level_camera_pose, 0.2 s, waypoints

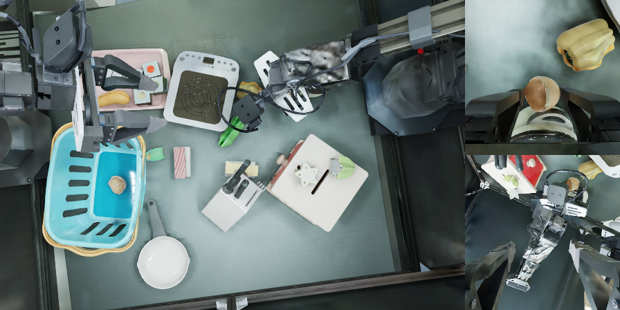R -114 466 105, 85 52 7, -30 38 88, 61. L 116 734 188, 6 100 5, -58 -1 81, 44. Camera 774, 0 100 7, 100 0 0
R471616276585552507470538588061 L529684297506600505442499581044

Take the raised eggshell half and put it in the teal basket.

R471617276585552507470538588063 L521667294483598508432483571000
